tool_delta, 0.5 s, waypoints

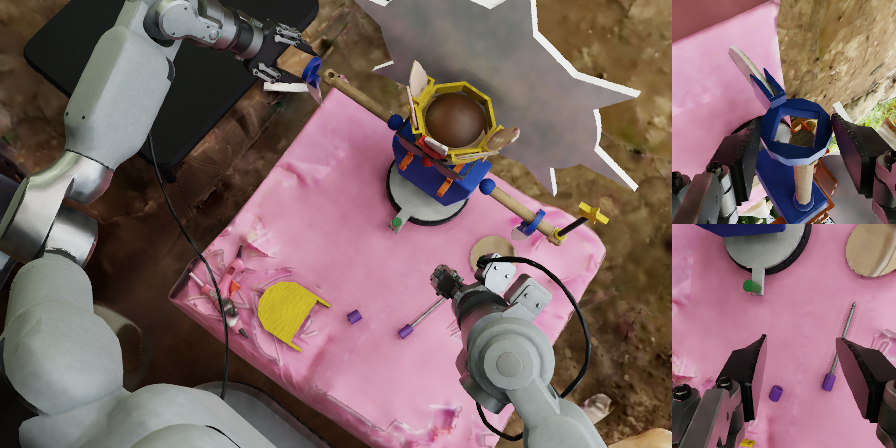R 176 1061 197, -7 90 44, 79 32 -52, 48. L -49 1100 574, 68 73 3, 52 -51 69, 46. Camera 1275, 0 97 26, 100 0 0

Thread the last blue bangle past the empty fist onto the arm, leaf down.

R500500500500500500501 L499505504501498499454
